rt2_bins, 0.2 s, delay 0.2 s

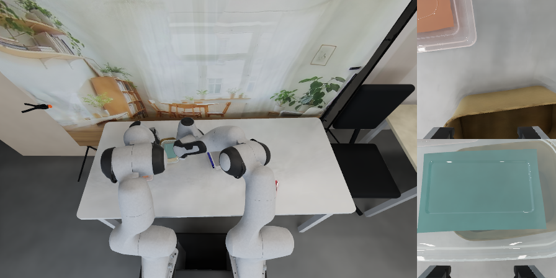R 567 154 95, -1 22 -98, 100 8 1, 48. L 555 297 98, 6 -23 -97, 100 9 4, 47. Camera -148 -40 1255, 57 2 -82, 2 -100 -1

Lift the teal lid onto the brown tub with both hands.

0 135 131 128 129 128 132 91 133 130 128 127 128 133 98
